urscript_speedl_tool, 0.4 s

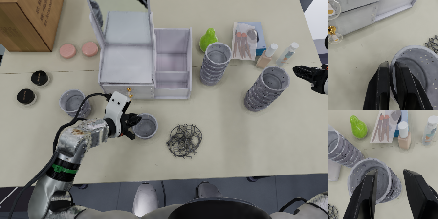R 343 486 297, -24 65 72, 96 29 6, 29. L -79 630 222, 59 65 48, 78 -29 -56, 7. Camera 694, 0 93 37, 100 0 0

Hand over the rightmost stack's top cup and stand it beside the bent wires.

speedl(in_tool([-0.036, 0.000, 0.060, -0.02, -0.01, 0.01]), a=5) # right
rq_move(134) # right
speedl(in_tool([-0.046, -0.019, 0.048, -0.02, -0.02, 0.02]), a=5) # left
rq_move(255) # left
